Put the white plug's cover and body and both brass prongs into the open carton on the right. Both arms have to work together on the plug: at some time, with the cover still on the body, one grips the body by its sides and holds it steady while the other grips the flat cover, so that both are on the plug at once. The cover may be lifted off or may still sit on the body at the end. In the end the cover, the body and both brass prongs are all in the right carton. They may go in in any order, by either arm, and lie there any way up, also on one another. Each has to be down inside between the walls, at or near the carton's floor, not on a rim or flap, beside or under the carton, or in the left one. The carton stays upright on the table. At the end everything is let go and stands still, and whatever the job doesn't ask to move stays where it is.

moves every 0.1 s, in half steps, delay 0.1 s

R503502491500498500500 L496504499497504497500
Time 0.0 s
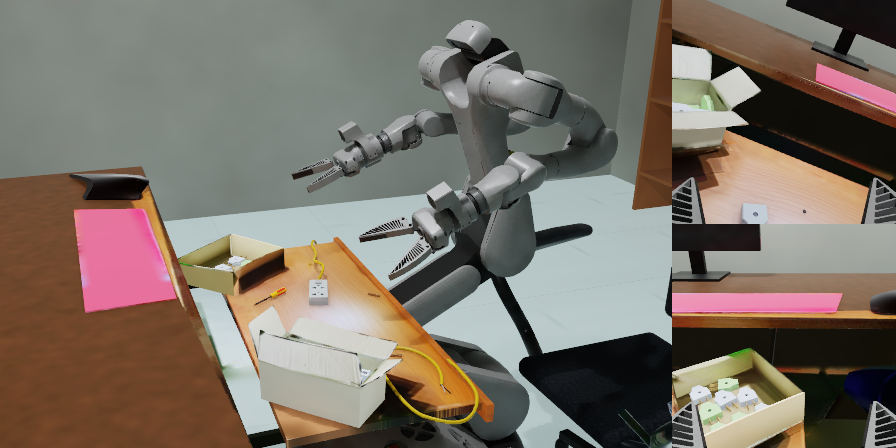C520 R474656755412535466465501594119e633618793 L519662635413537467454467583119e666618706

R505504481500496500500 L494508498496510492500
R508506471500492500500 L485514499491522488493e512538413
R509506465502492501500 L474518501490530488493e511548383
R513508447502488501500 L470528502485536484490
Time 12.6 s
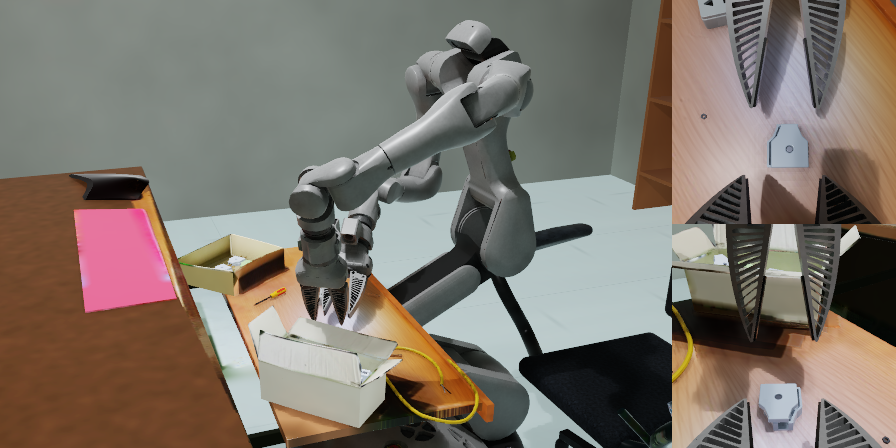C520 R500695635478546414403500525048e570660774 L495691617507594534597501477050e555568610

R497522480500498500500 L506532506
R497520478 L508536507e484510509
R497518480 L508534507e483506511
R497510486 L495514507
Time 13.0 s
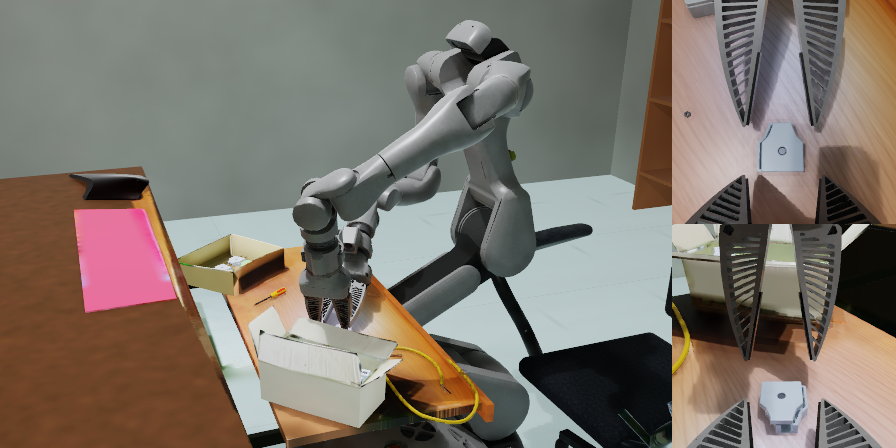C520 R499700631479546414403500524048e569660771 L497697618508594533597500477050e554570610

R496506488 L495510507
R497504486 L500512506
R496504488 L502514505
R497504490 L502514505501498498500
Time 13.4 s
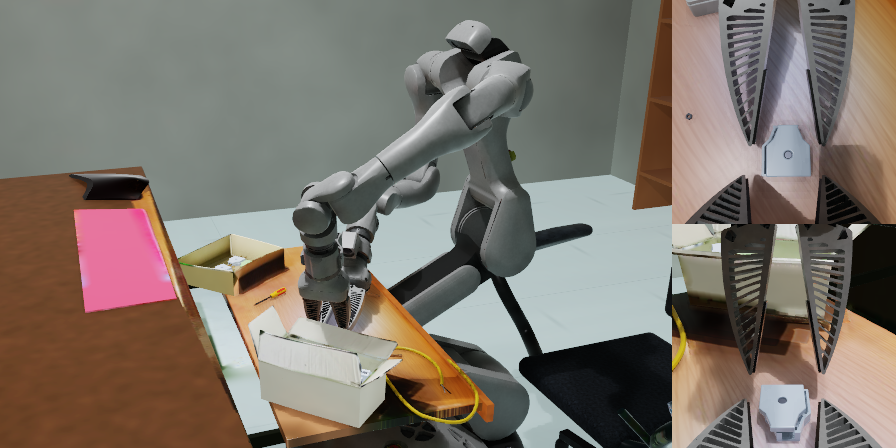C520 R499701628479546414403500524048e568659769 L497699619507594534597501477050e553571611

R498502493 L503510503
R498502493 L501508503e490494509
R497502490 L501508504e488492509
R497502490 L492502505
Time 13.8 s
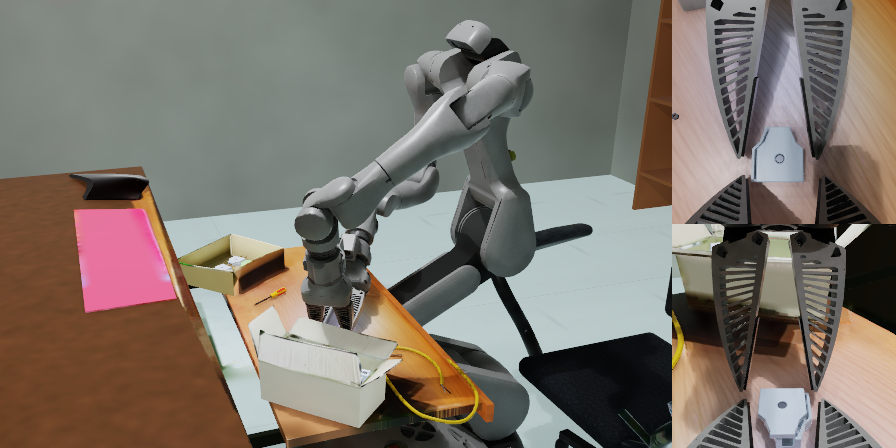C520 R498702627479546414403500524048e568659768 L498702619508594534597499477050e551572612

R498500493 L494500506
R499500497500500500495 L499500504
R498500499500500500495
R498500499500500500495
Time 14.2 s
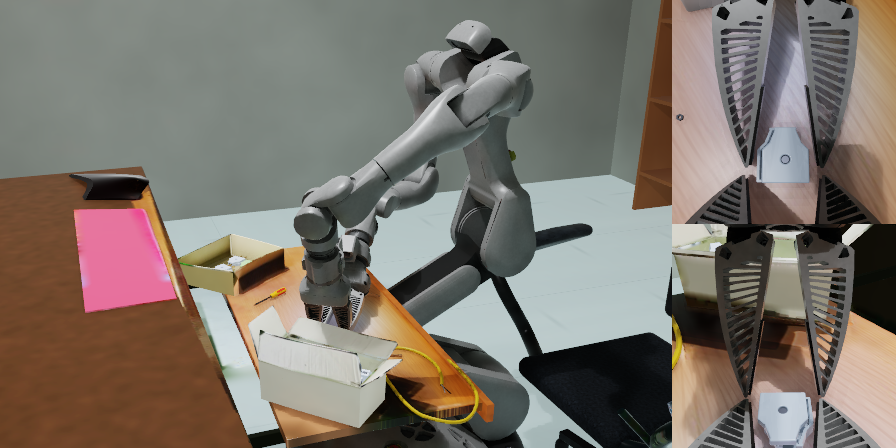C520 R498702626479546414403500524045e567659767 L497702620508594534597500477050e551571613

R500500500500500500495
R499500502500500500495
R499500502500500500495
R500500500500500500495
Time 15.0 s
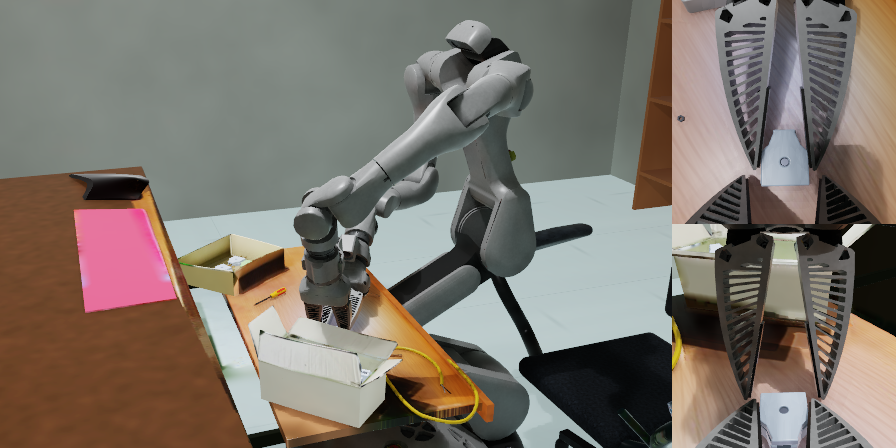C520 R498702625479546414403500524035e567659767 L497702620508594534597500477050e551571613

R499502502500500500509
hold
hold
hold
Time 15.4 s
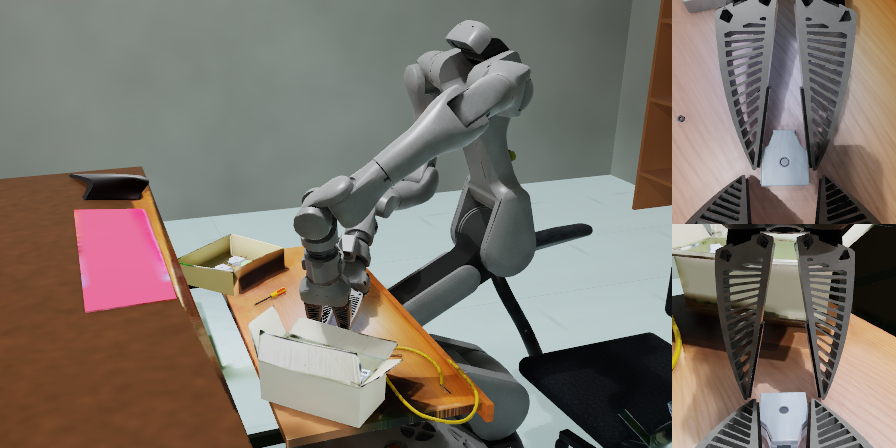C520 R498702625479546414403500524035e567659767 L497702620508594534597500477050e551571613

hold
L500502500498500499493
L501504498498500499493
L499502496499500502486
L499502496499500502486
L501500496498500499486
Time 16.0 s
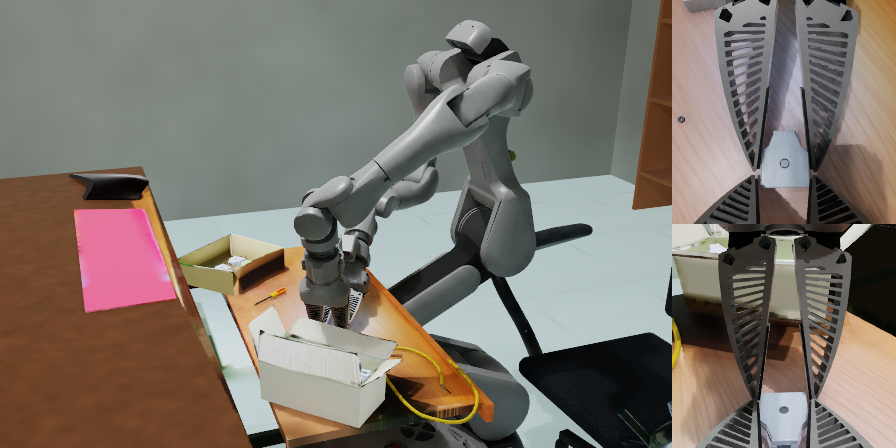C520 R498702626479546414403500524035e567659767 L497702620507594534597500477034e551571613

L499500496498500499486
L499500496500500500493
L501500498500500500493
L501500498498500499493
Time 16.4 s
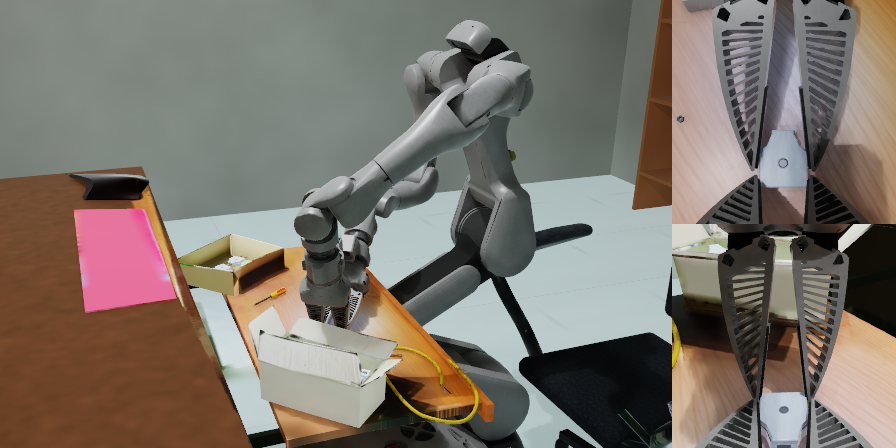C520 R498702626479546413403500524035e567659767 L497702620507594534597500477032e551571613

hold
L499500496
L498500493
L499502491
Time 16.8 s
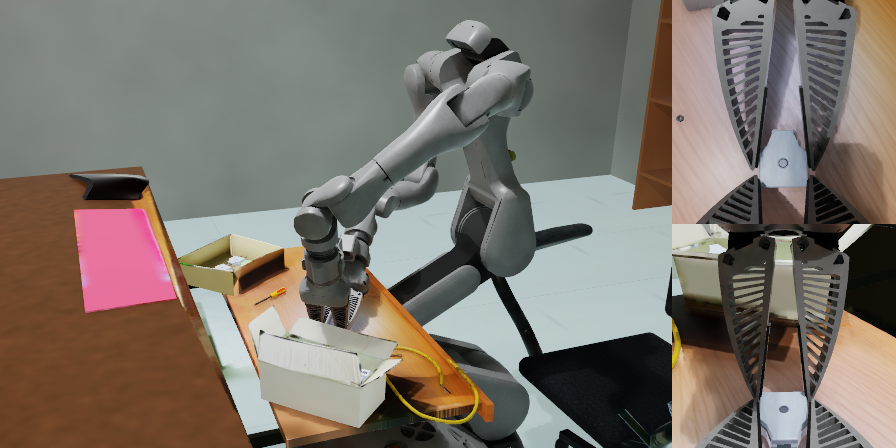C520 R498702626479545413403500524035e567659767 L497702620508594533597500477032e551571613

L499502491
L501502498
L501504503
L501504504e488502509
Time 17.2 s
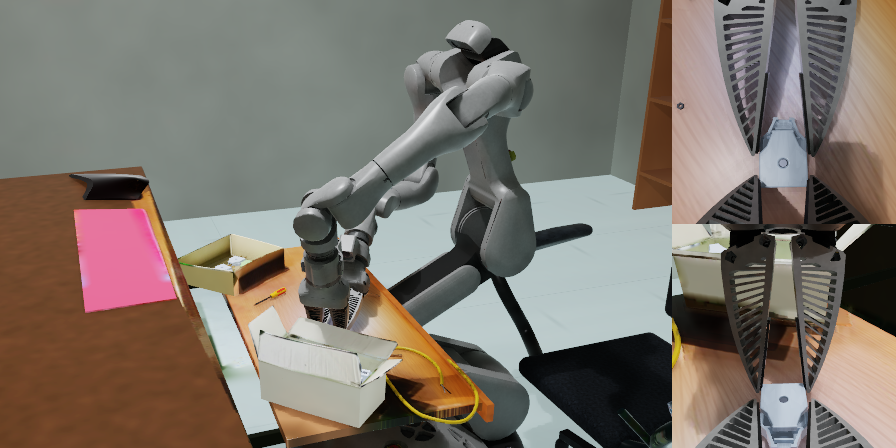C520 R498702626479546413403500524035e567659767 L497702618507594533597500478032e550572613

L501502504e490500509
L501500504
L501500504
L502502505
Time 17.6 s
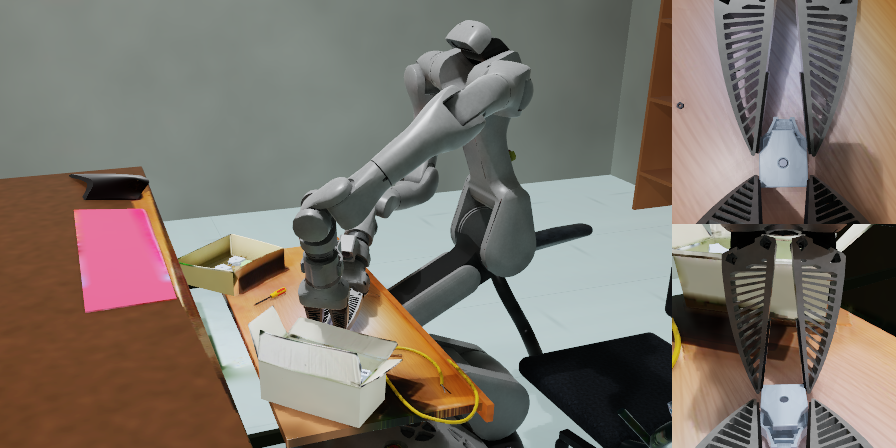C520 R498702626479546414403500524035e567659767 L497703618508594533598500478032e549572614

L502502505
L502500505
L501500504
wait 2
L500492494502500501508
L497482484
L494456476502496501500
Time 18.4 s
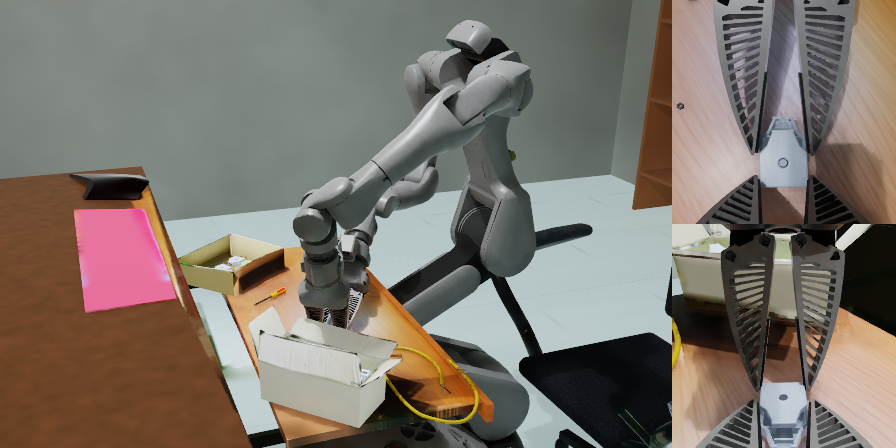C520 R498702626479546413403500524035e567659767 L497702617508594533597500477032e549571614

L492434476502492501500
R500486500 L485444488502492501500
R500472500 L484466503500492500500
R483452517500502500500 L488480509500494500500
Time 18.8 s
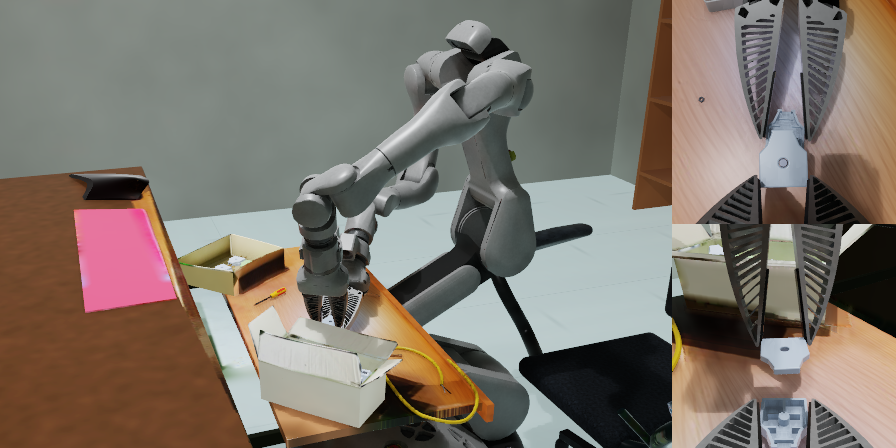C520 R498700626479546414403501524035e567659767 L496693614506594534598500481033e551568613

R467440537503506499500 L490482509
R441432557506520500500 L493484508500494500500e495478507
R429428566510530502500 L494484506e495476509
R423432566510540502500 L481478510499496504500
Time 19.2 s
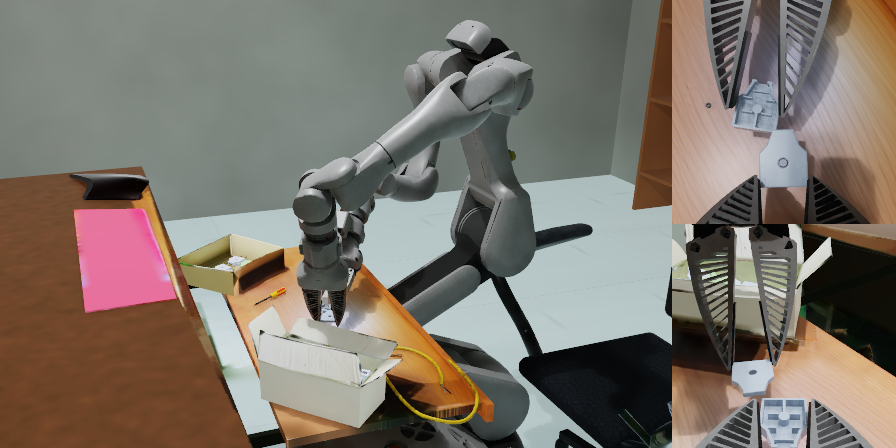C520 R490688634472549417405500532035e568659766 L495690616506594535599499485033e551565613

R420440562512548502500 L485482512
R424456564511550500500 L486486516502494501500
R426466565509546499500 L484488520502494501500
R426476575509538499500 L484488526500494500500e493478512
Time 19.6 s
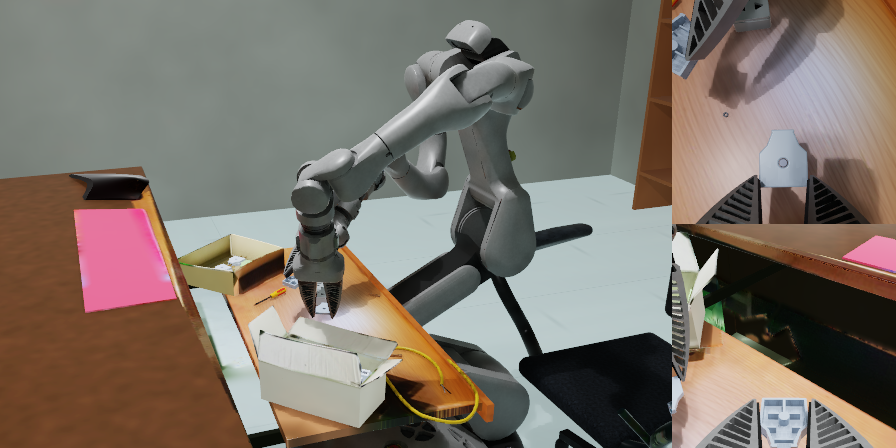C520 R473678649446555436421495562035e573655757 L493687619504593535599501488033e552561614

R425480583507530498500 L481486529500494500500e491476514
R434484576503518499500 L476484530499494502500
R450484563500508500500 L478486530499494502500
R459490555 L482488532500494500500
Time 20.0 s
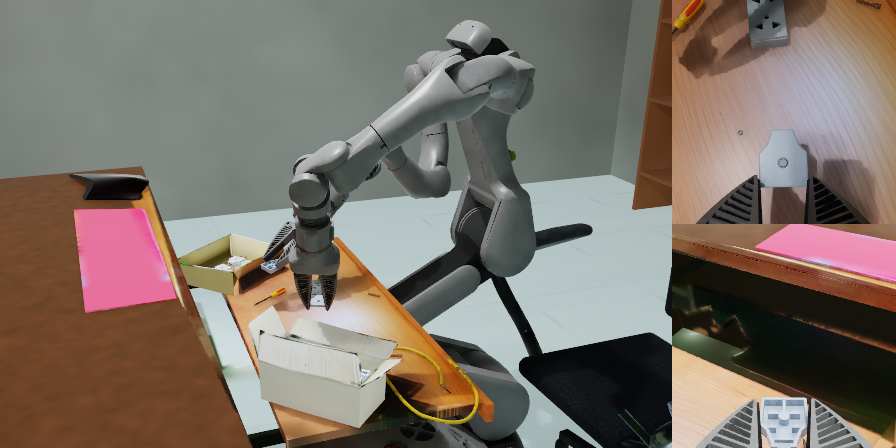C520 R460676664437559449433493574035e572653751 L490686625502593536600501491033e551557616

R464494553501500498500 L482488532502494501500
R464496557e489500496 L480488533502494501500
R464494557499496497500 L476488536500492500500
R456494574499492496500 L476490538500492500500
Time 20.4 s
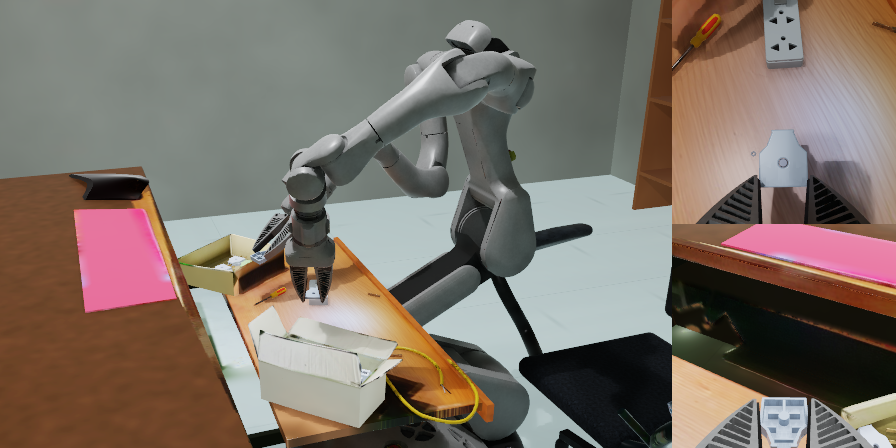C520 R453676676439560448433495574035e569654753 L486684631501593537600501496033e551555617

R445490587499492496500e439516533 L477488539502492501500
R437490603498486495500 L477490541502492501500
R431492620498482495500 L477490541500492500500
R423488623503486499500 L476490542500492500500
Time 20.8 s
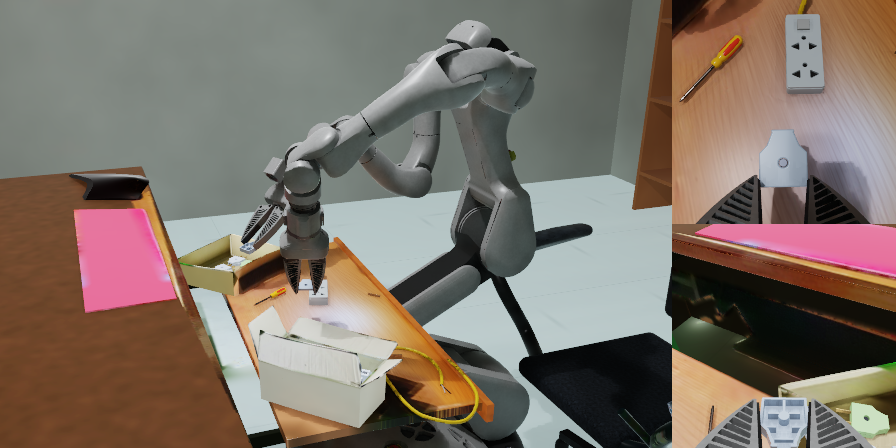C520 R444676695448562442426501568035e557657761 L482682639499593537600501501033e549552619

R423492619504492499500 L475490546499492502500
R433514584504502499500 L475492546499492502500
R444536554506510500500 L474492548502492501500
R464560517505510498500e503500492 L473492550502490501500
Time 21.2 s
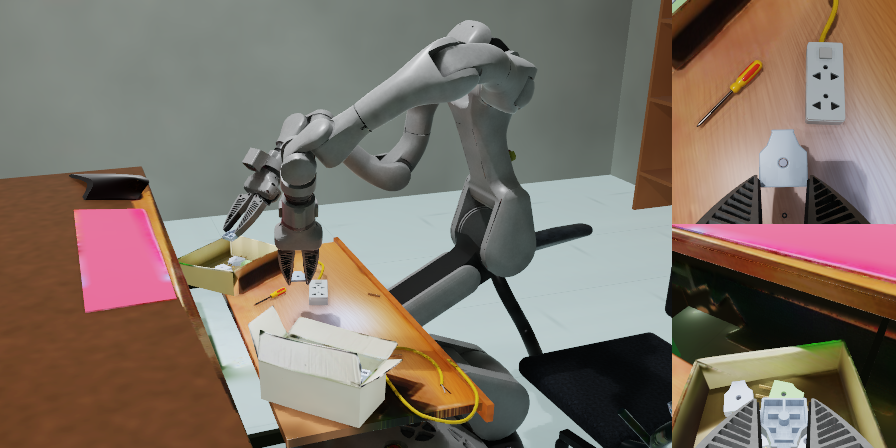C520 R430678716450565442425501566035e544658773 L477681648496593538600501507033e548549622

R476574496505510498500e519502477 L475496551500490500500
R486568491504506499500 L474494554501490498500
R496554488501504498500 L471492556500490500500e487500512
R496538492 L473496558500490500500e488504510
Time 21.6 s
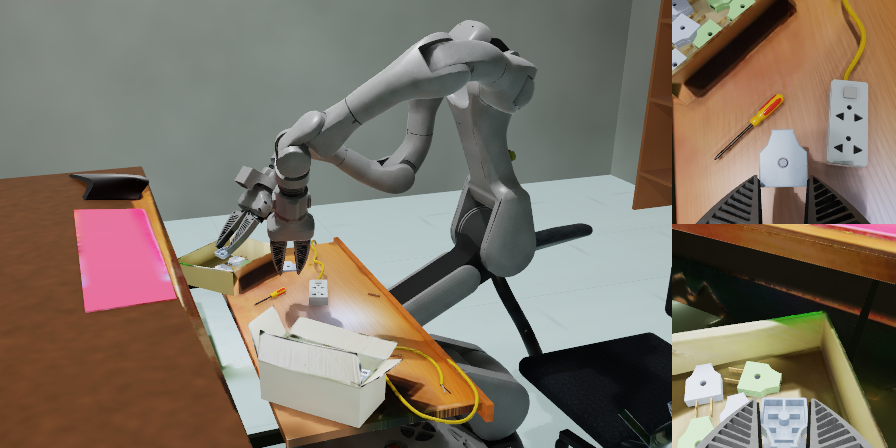C520 R425691716447567447429500571035e546658769 L471679659493592538599502514033e545548625

R498526493 L477502558501490498500
R499514497500498500514 L473500563503488499500
R498504499500498500512 L471498568503488499500
R497500501502500501506e504498489 L470498572501488498500
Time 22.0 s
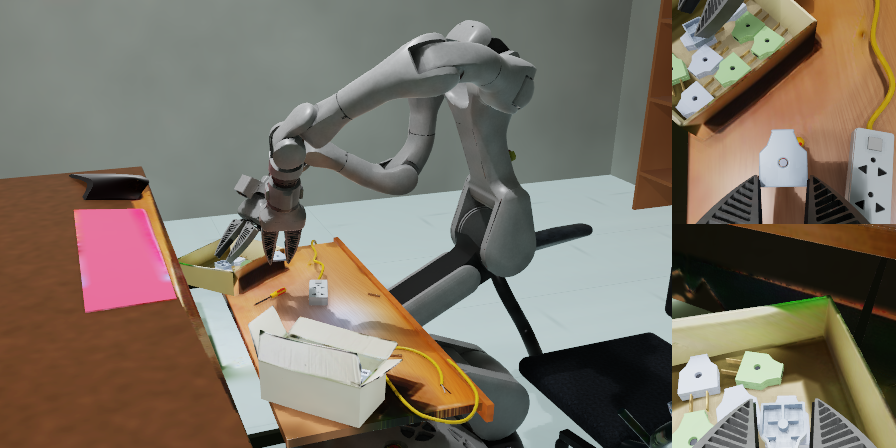C520 R425696715448567447430501571042e548658767 L465678672490592539598502522033e542548629

Re505498485 L467498573501486498500
R500482500497500503500 L464496576500486500500e475510529
R502468507 L465498579500486500500e474516531
R515440516495498507500 L466502581501484496500
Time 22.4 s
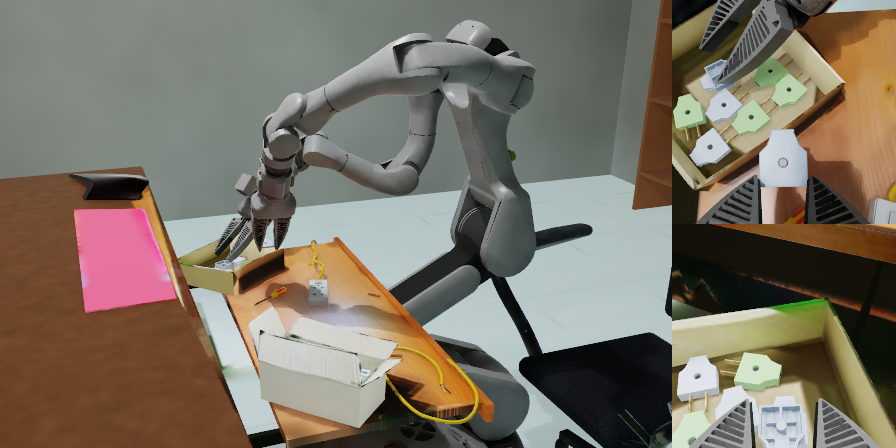C520 R425693715447566447430501571045e548658767 L457676688485591539595502531033e537549636

R524416528493498508500 L462502586501484496500
R536412558492498510500 L460506588501482498500
R545414582490496511500 L462512586500482500500e468532548
R551440593490496509500e545510580 L472536571501482498500e470548536
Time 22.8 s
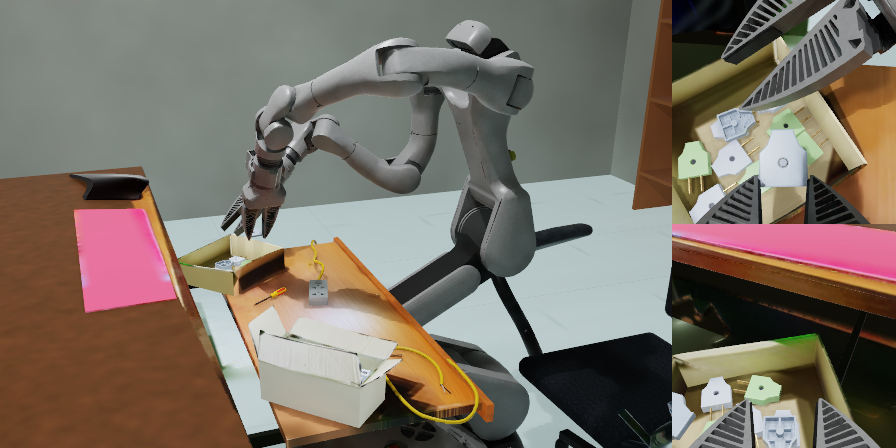C520 R431676723444559442428501570045e551659774 L447675706480590538590502543033e530552645

R554460598492496510500e557506578 L483566553503482497500
R546478591497498508500 L493586531503484497500
R541486570498498506500 L499590521503486499500
R527490544 L502574513501488498500
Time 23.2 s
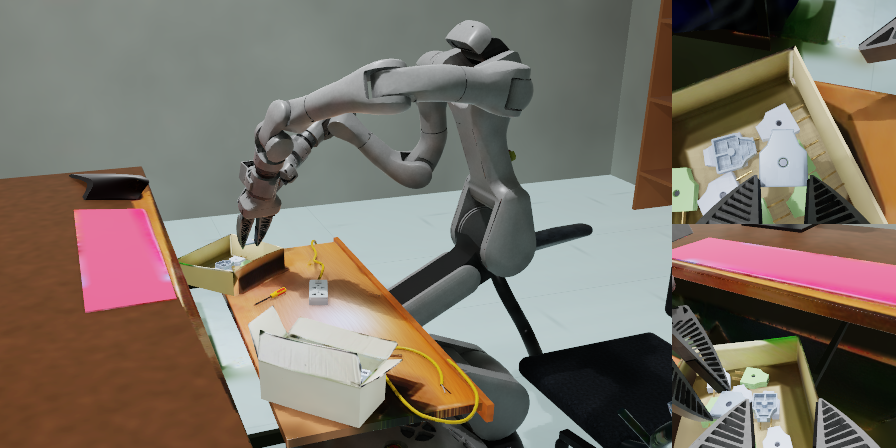C520 R440666742442552437427500568045e560660787 L443688714476590536585501553033e525562651

R518498526497498501500e524496540 L503554514503492499500
R509500512e516494544 L500536511
R503508514 L501526509
R502506507 L499512504
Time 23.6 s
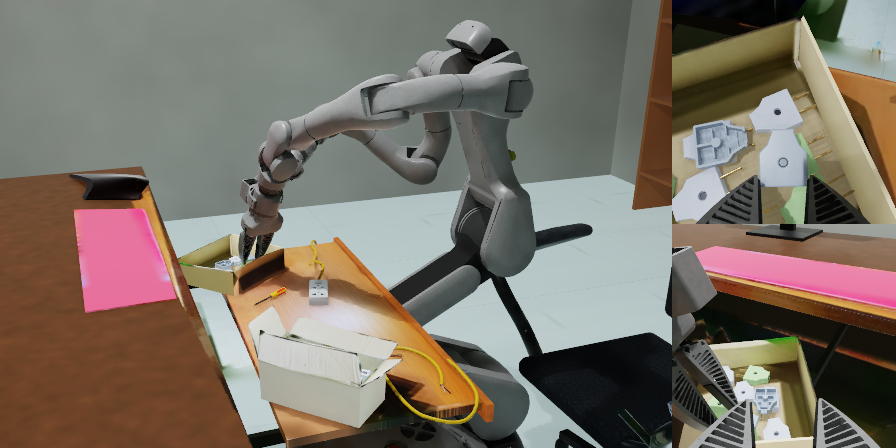C520 R443665746442549435426501567045e564660793 L443698716474590536582501557033e524570652

R500504506 L499504502
R499502504
R499502504
R499502504
R499502504
hold
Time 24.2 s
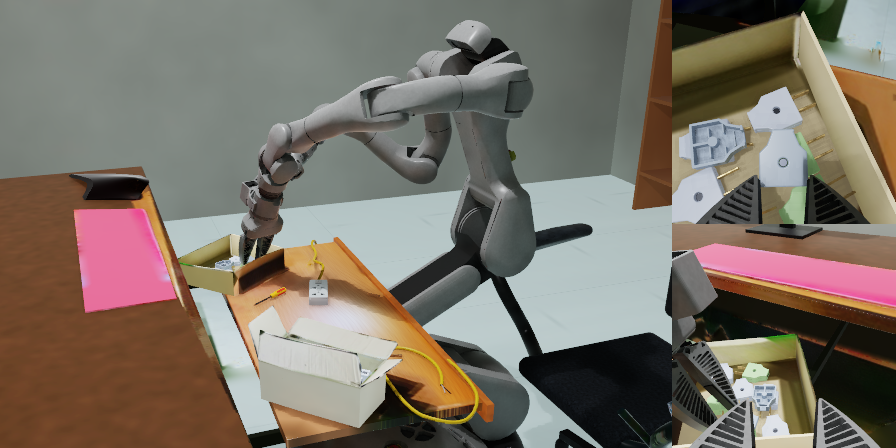C520 R443665746442550435426501567045e564659793 L443699716474590536582500557033e524571652

hold
hold
hold
L499500502500500500514
L499500502500500500512
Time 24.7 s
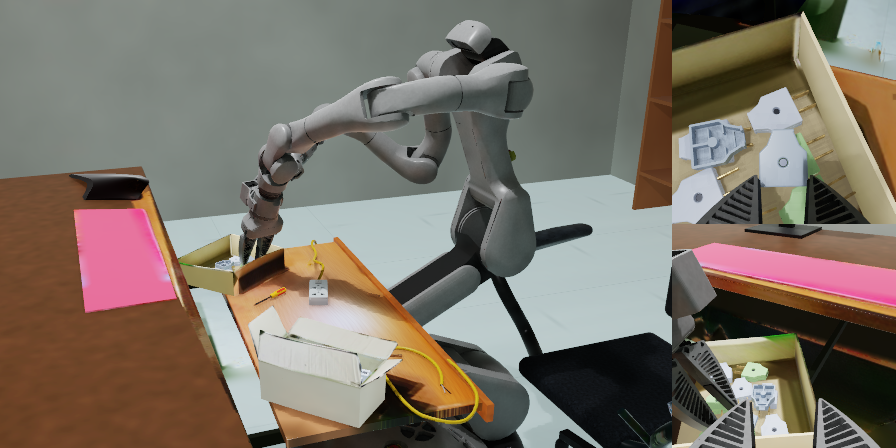C520 R443665746442550436426501567045e564659793 L443699716474590536582500557035e524571652

L498500499500500500506
hold
hold
hold
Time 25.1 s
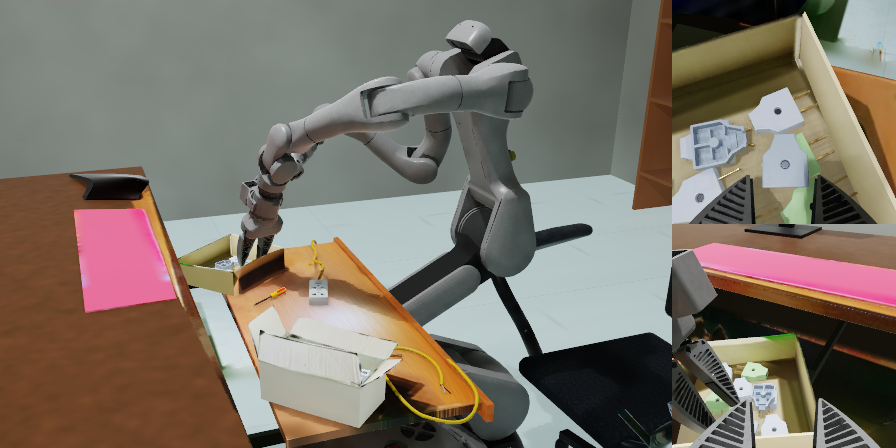C520 R443665746442550436426501567045e564659793 L443699716474590536582501557043e524570652

L503486499499498497500
L503472497499496496500
L509436488496488494500
L514410479493482491500
L533408467491480488500
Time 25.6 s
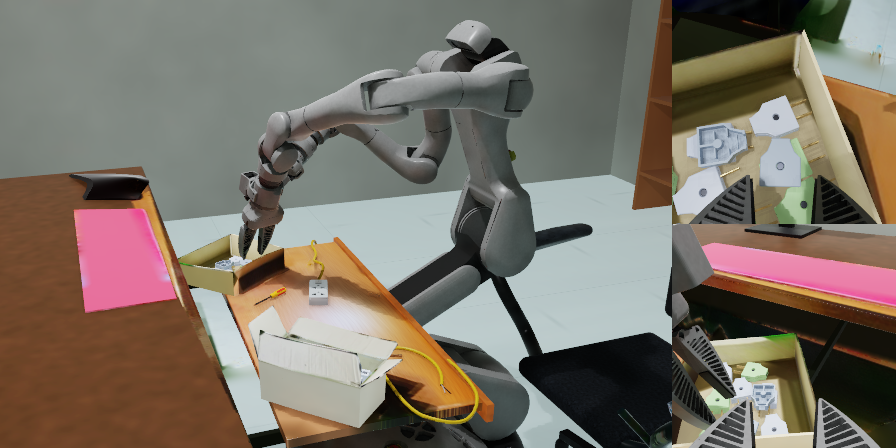C520 R443665746442550436426501567045e564659793 L444690716475591534578498562043e525565651

L552418457490478488500
L585452448488476487500e530472434
L608478443490476488500e536490419
L631506437491476484500
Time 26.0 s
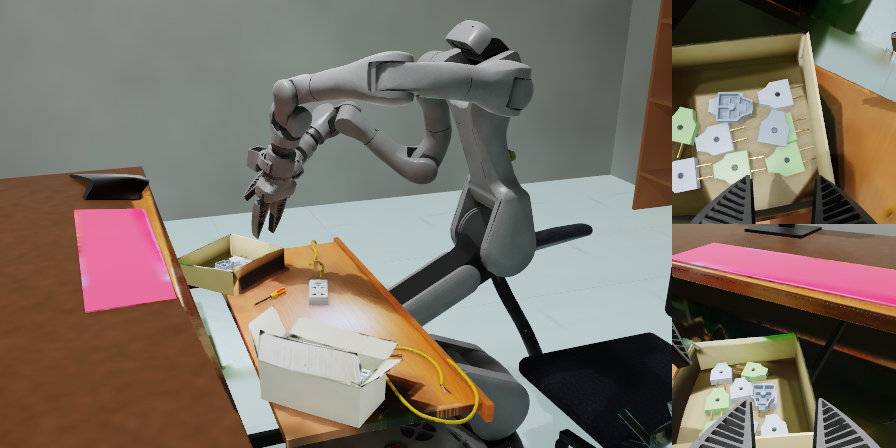C520 R443665746442550436426501567045e564659793 L456676710478594525567496574043e530556644

L624506439490478486500
L614506443491478490500
L612508445491476490500
L612516445491476488500
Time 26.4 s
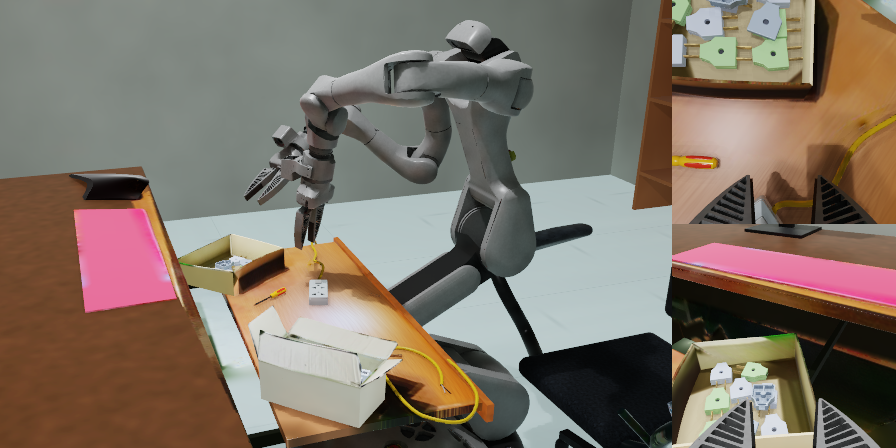C520 R443665746442550436426501567045e564659793 L483679698485598515553495585043e538554631

L609522446493476489500e544500450
L608528448493476489500e542502454
L610534448493476489500
L599542455493476491495
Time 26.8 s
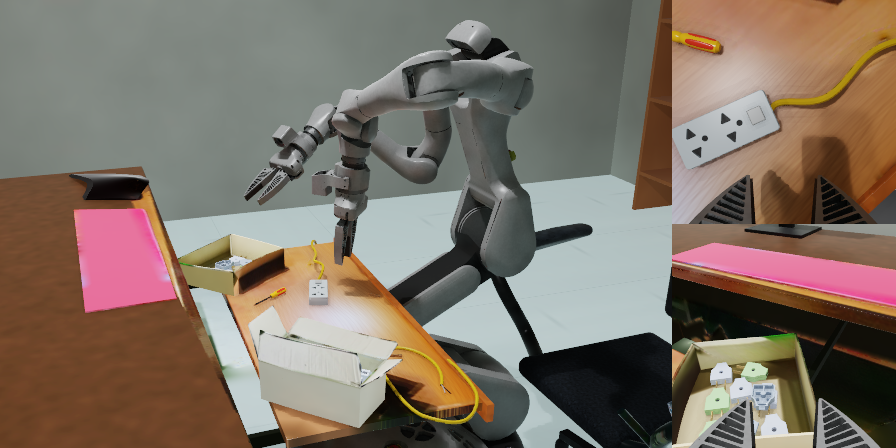C520 R443665746442550436426501567045e564659793 L506686687492599507537497593043e545553622

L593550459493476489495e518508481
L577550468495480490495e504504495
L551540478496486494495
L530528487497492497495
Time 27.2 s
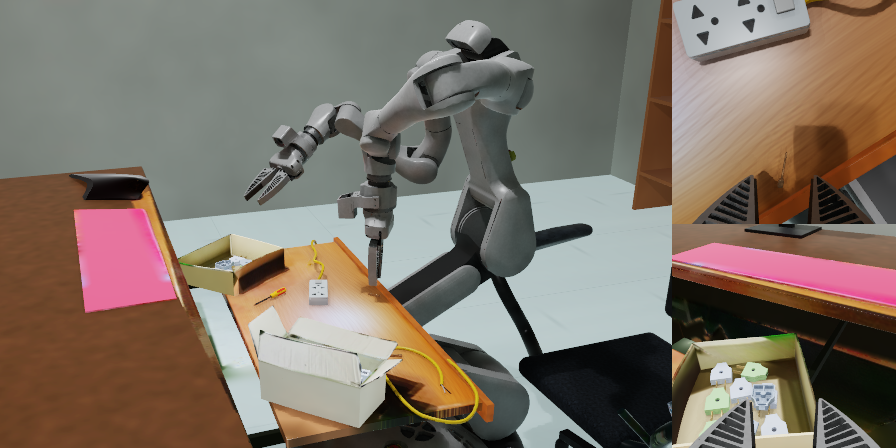C520 R443665746442550436426501567045e564659793 L524696679498600501523499597037e549556618

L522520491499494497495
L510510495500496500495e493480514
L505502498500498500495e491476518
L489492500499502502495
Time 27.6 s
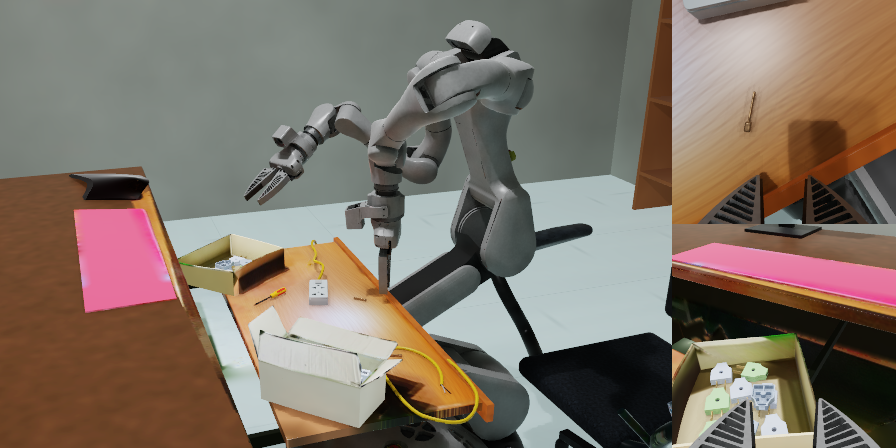C520 R443665747442550436426501567045e564659793 L529700677500600500519500598029e548557618

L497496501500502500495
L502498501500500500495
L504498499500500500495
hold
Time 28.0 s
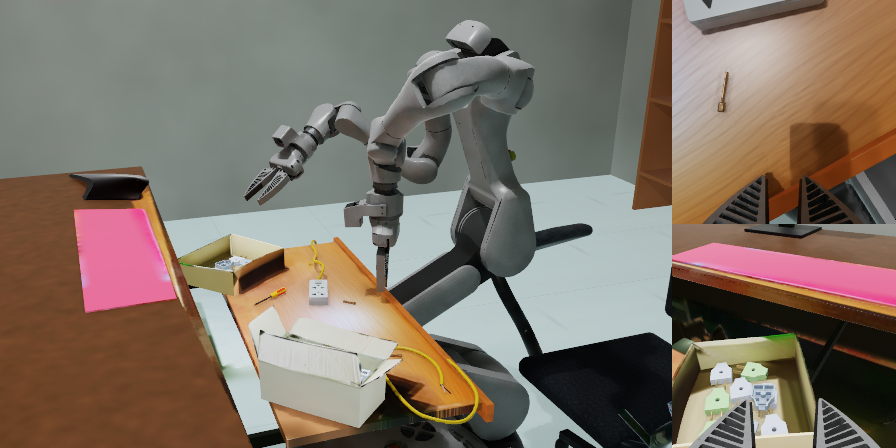C520 R443665747442550436426501567045e564659793 L528699677500600500519500598021e547555619

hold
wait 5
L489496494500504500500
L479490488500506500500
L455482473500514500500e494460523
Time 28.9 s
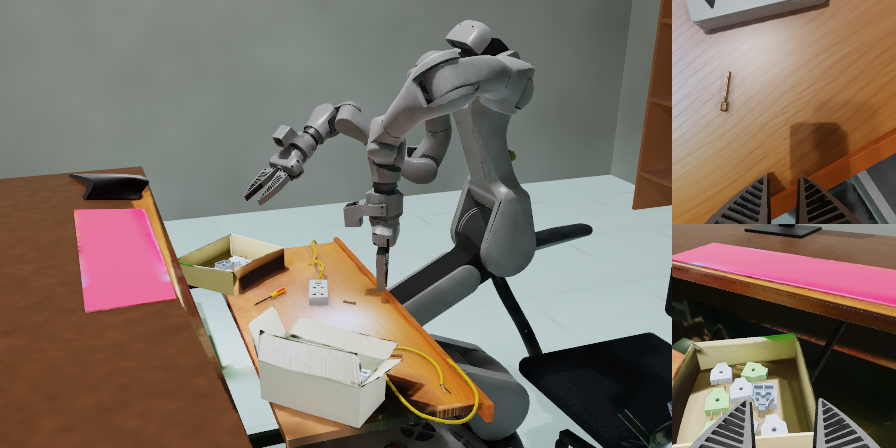C520 R443665747442550436426501567045e564659793 L527699676500600500520500598019e548554620

L435476462500522500500e492456527
L433490457497522501500
L447512464498520499500
L471520479501514498500
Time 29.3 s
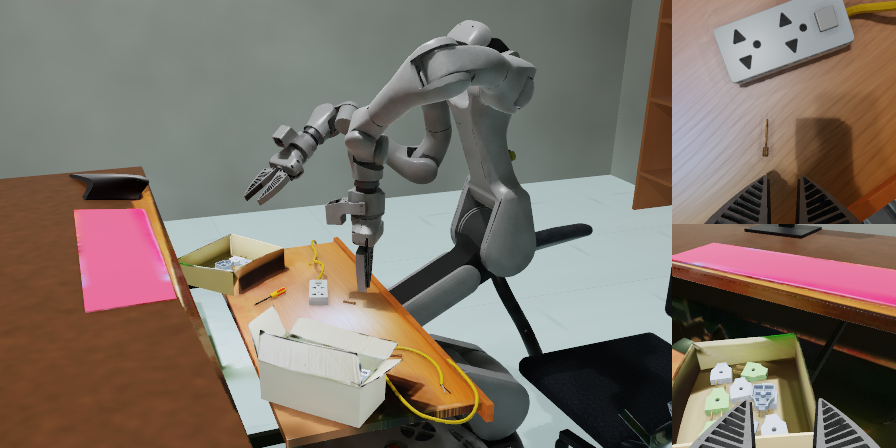C520 R443665747442550436426501567045e564659793 L515697669499600500533500594019e547549623

L487518489501508498500
L497510497
hold
hold
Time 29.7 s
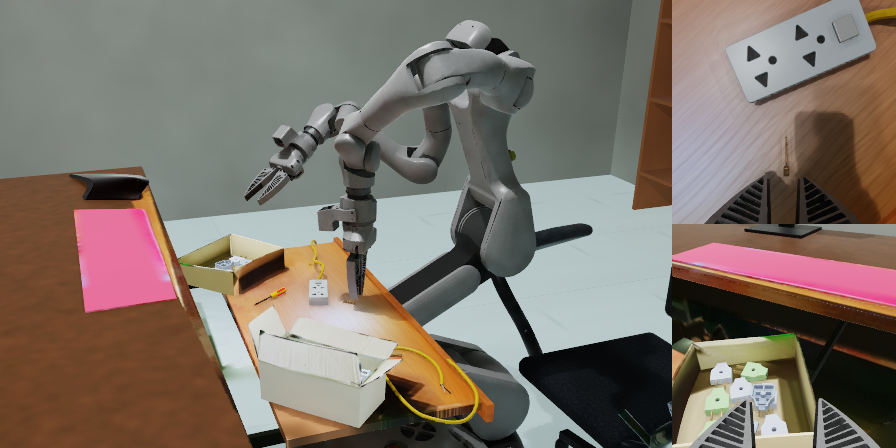C520 R443665747442550436426501567045e564659793 L512699666499600500537500593019e545551624

hold
hold
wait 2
L497506503
L494514504
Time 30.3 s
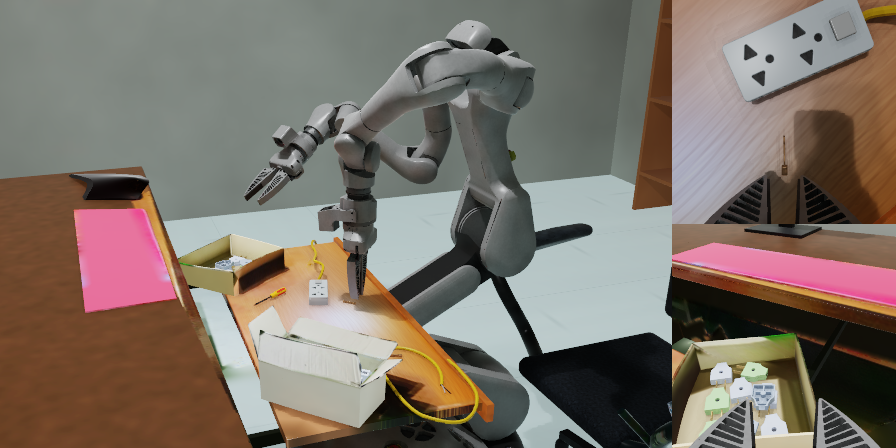C520 R443665747442550436426501567045e564659793 L512700667500600500538500593019e544551624

L494516504
L492514504
L492512505
L492512505
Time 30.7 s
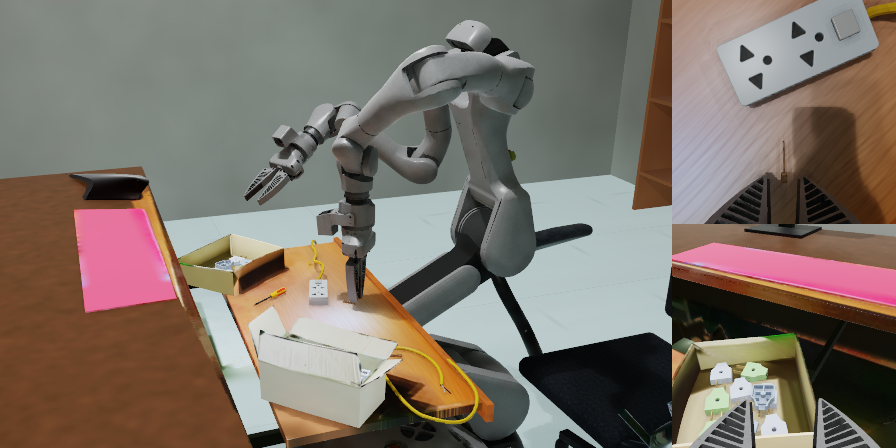C520 R443665747442550436426501567045e564659793 L511702667500600500538500592019e543553625

L492508504
L495510502
L495512502
L497508503500498500487
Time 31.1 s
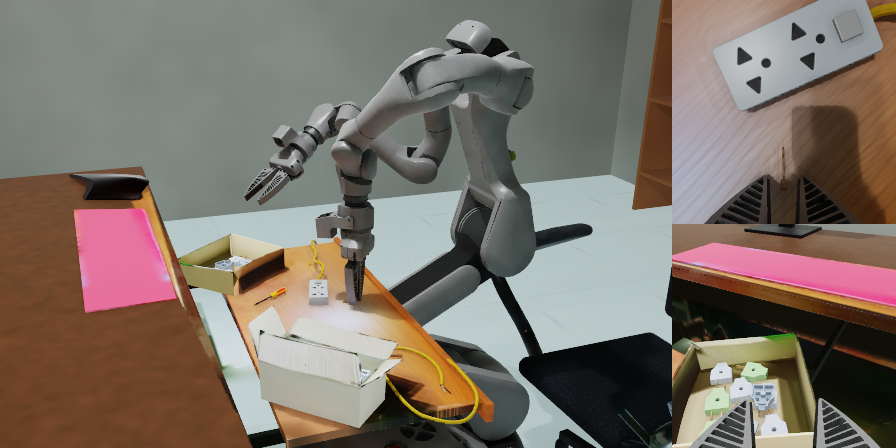C520 R443665747442550436426501567045e564659793 L511704667500600500538500592019e542554625

L497502501500498500487
hold
hold
hold
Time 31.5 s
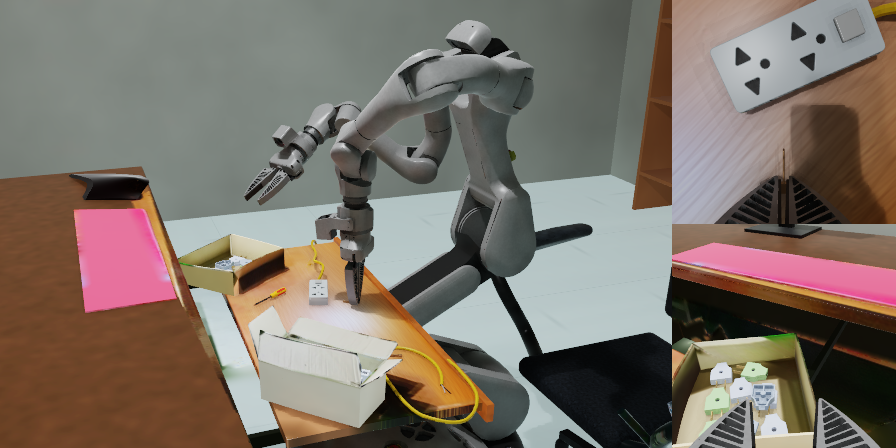C520 R443665747442550436426501567045e564659793 L511705668500600500538500592004e541555626

hold
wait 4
L500488500
L500474500
L481450510501502504500
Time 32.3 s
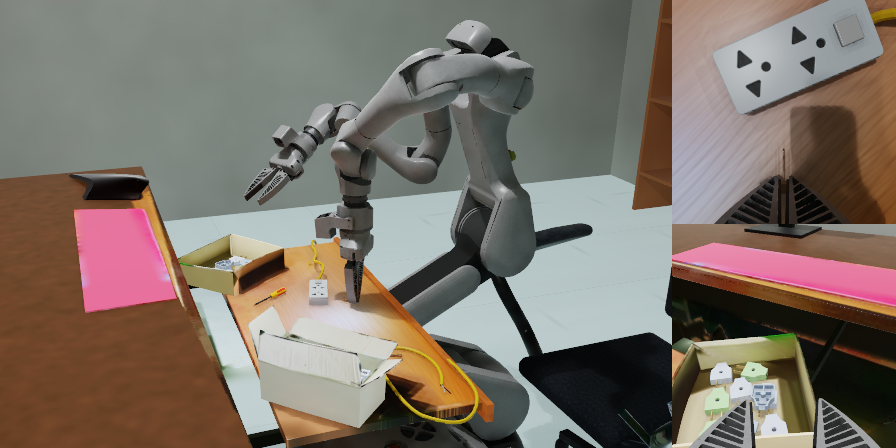C520 R443665747442550436426501567045e564659793 L510703668500600500537500593004e542553626

L463430519502504507500
L443418528505506510500
L431412537506506513500
L419420543506506513500
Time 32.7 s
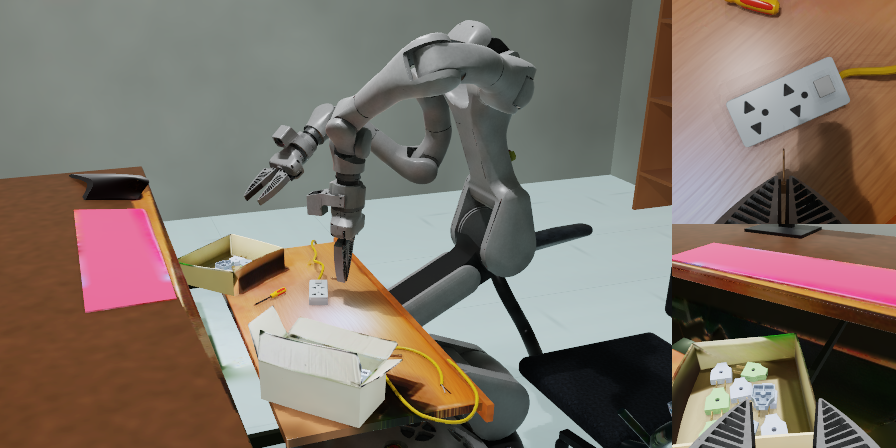C520 R443665747442550436426501567045e564659793 L501690673494600503539500592004e544546627

L413430547506506513500e493484521
L407452551506506513500e478504526
L408476554505506510500
L402492558505506510500
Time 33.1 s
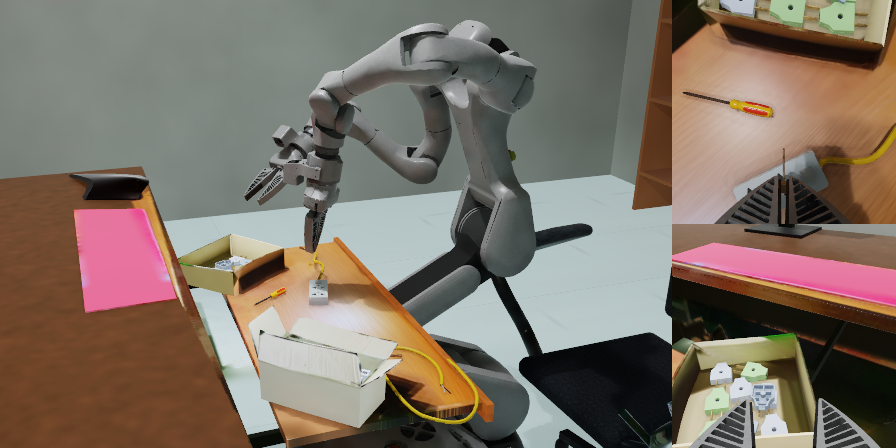C520 R443665747442550436426501567045e564659793 L481676683484598508542499591004e542543632

L400500559505506510500
L402504560505506510500
L401504562505508510500e456544546
L405512561507508511500e459550543
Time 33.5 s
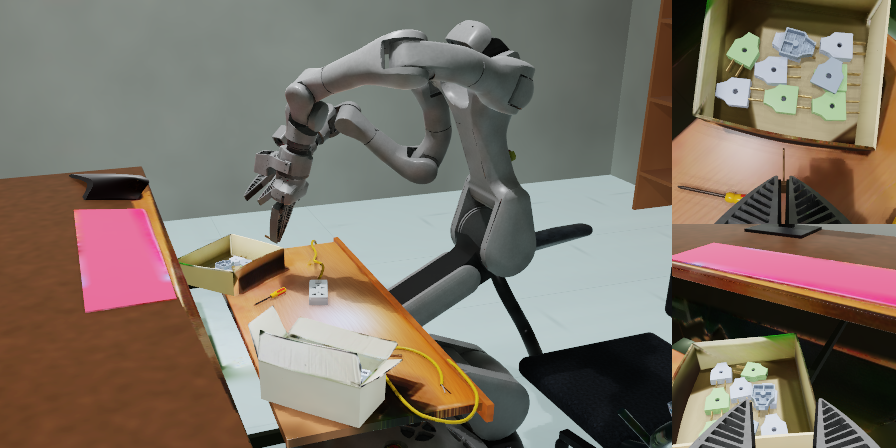C520 R443665747442550436426501567045e564659793 L458674695475596513545500589004e534547642

L418526555507506509500
L436548547505504510500
L450568539506504513500
L478586526507506509500
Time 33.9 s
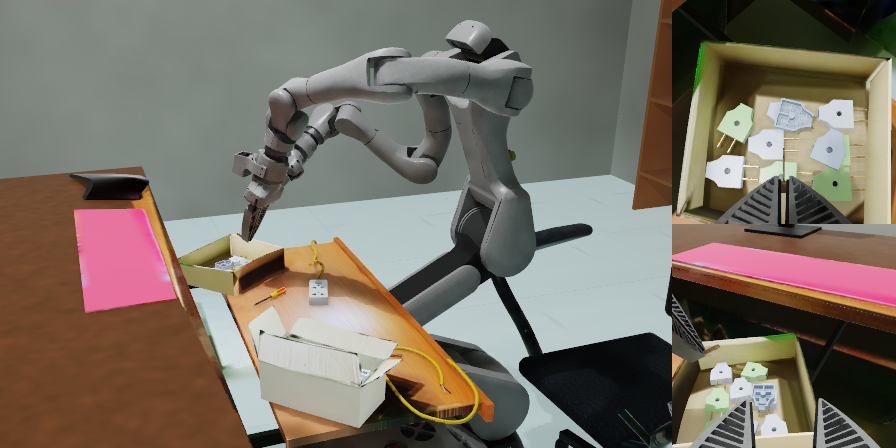C520 R443665747442550436426501567045e564659793 L441680705466593518548501588004e527557649

L493588514506504506500
L501572509505502504500e493562483
L503554510503502503500e497552484
L505542504
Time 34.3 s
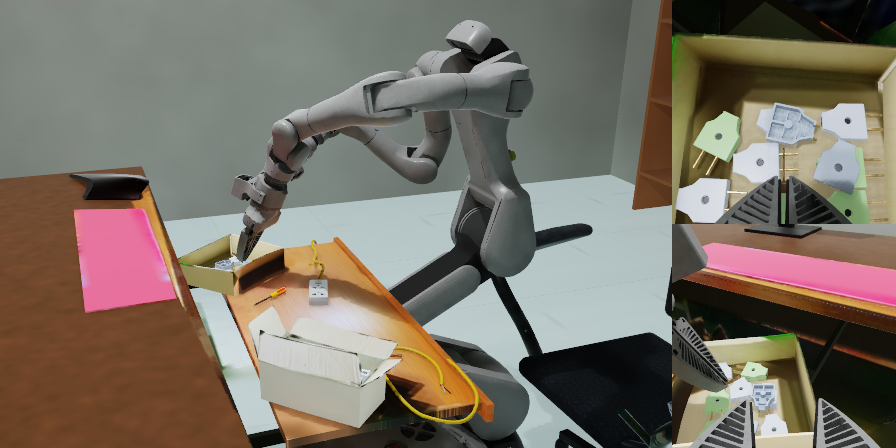C520 R443665747442550436426501567045e564659793 L438694707462590521550500587004e525568648

L503530503
L499514502
L503508503
L501502503
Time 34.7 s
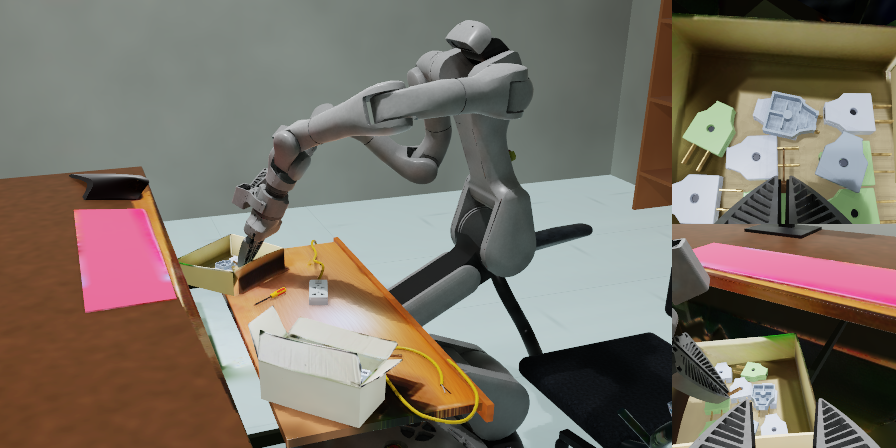C520 R443665747442550436426501567045e564659793 L438699707462590522550500587004e525572648

hold
hold
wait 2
L501502503500500500512
L502502501500500500512
